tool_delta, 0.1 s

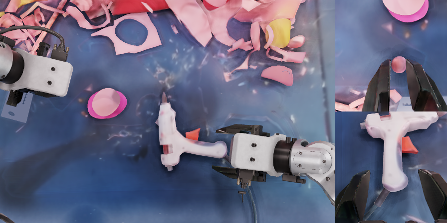R 107 684 10, -75 65 11, 14 0 99, 54. L -168 691 117, 43 89 -11, -24 -1 -97, 17. Camera 714, 3 99 11, 100 -3 0

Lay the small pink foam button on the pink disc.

R509500491500501501501 L507500492499501501483
